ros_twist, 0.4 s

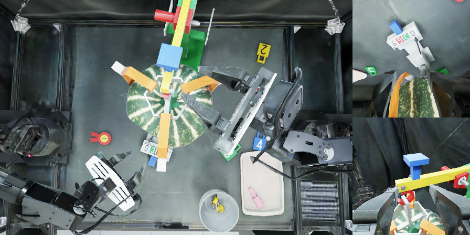R 91 -34 470, 52 85 -5, 84 -52 -12, 47. L -68 115 201, 35 -30 -89, 76 65 7, 45. Camera 0 -2 853, 9 0 -100, 1 -100 0

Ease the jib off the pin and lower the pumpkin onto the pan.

right_twist: {linear: {x: 0.002, y: 0.003, z: 0.002}, angular: {x: 0.00, y: 0.00, z: 0.00}}
right_gripper: {position: 0.046}
left_twist: {linear: {x: 0.166, y: 0.041, z: 0.227}, angular: {x: 0.03, y: -0.43, z: -0.87}}
left_gripper: {position: 0.046}
